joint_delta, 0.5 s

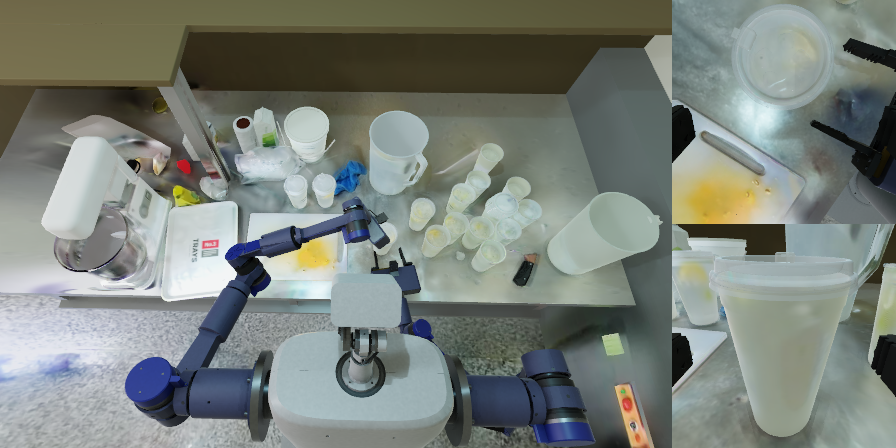R joints -80 79 45 -117 -71 39 68, 450 -122 110, 98 17 -8, 17 -99 1, 81. L joints -5 106 -25 -74 -55 93 -22, 483 -69 220, 19 -29 -94, -84 -55 0, 82. Camera -3 37 1286, 43 2 -90, 2 -100 -1

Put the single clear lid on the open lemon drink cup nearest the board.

R496496497488512507488501 L502494495488501503498501
